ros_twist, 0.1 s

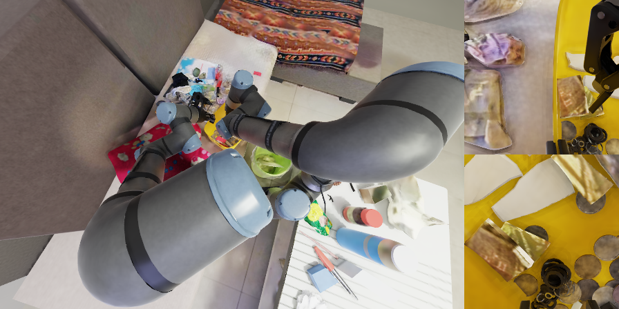R 464 26 58, 2 19 -98, -98 -18 -6, 41. L 469 110 101, 43 -45 -78, -63 -77 11, 4. Camera 43 44 785, 28 -4 -96, -5 -100 3

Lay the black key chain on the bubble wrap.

right_twist: {linear: {x: -0.002, y: 0.007, z: -0.033}, angular: {x: -0.04, y: 0.00, z: 0.06}}
right_gripper: {position: 0.040}
left_twist: {linear: {x: 0.000, y: 0.000, z: 0.000}, angular: {x: 0.00, y: 0.00, z: 0.00}}
left_gripper: {position: 0.000}
